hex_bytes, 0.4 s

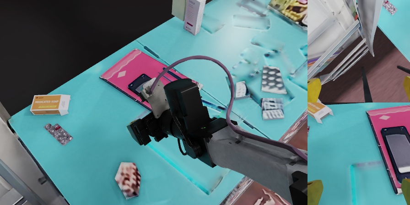R -12 580 410, -53 58 62, 75 -2 66, 90. L -397 391 179, -2 90 43, 100 -1 6, 94. Camera 698, 0 79 61, 100 0 0

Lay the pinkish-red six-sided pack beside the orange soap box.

70263E69B78B82287A08F800800800800800800000
